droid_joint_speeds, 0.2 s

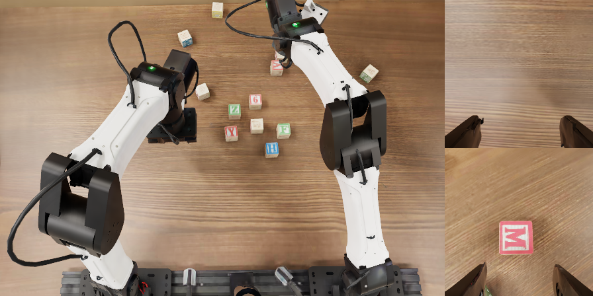R joints 16 144 125 -45 30 43, 585 -175 65, 49 -37 -79, -57 -82 3, 45. L joints -19 107 82 -67 -1 -21, 318 141 98, -2 1 -100, 3 -100 -1, 51. Camera 25 27 895, 32 1 -95, -1 -100 -1

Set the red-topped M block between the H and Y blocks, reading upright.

[0.01, -0.01, 0.02, -0.02, 0.00, 0.00, 0.51, 0.00, -0.02, -0.01, 0.02, 0.00, 0.00, 0.42]
